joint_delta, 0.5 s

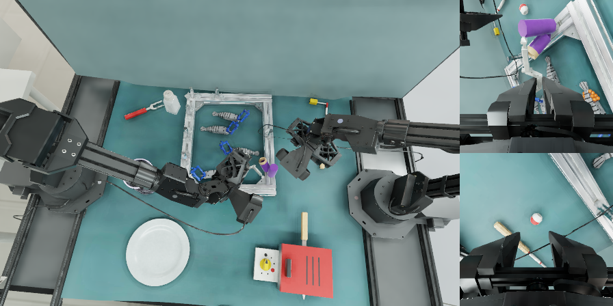R joints -22 -10 42 -9 53 -68, 128 -229 92, 12 -1 -99, 64 76 7, 41. L joints -8 21 10 64 46 -16, 53 -50 119, 57 -50 -66, -56 35 -75, 6. Camera -175 -21 802, 36 2 -93, 7 -100 1

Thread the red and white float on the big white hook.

R417533479563511576501 L500500500500500500494
